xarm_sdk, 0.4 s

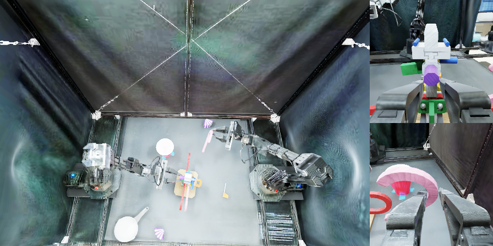R 222 -139 223, 27 95 -15, 96 -27 4, 14. L -2 28 134, -16 -99 -2, -99 16 0, 19. Camera -219 16 1240, 44 -1 -90, 1 -100 1
right.set_servo_cartesian([222.5, -139.4, 223.0, 165.4, -81.0, 88.9])
right.set_gripper_position(200)
left.set_servo_cartesian([-1.6, 28.1, 134.3, -169.0, -89.0, -110.1])
left.set_gripper_position(269)

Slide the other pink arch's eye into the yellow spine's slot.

right.set_servo_cartesian([215.0, -125.7, 205.9, 245.0, -72.6, 14.3])
right.set_gripper_position(0)
left.set_servo_cartesian([-1.6, 28.1, 134.4, -170.3, -89.1, -108.8])
left.set_gripper_position(117)
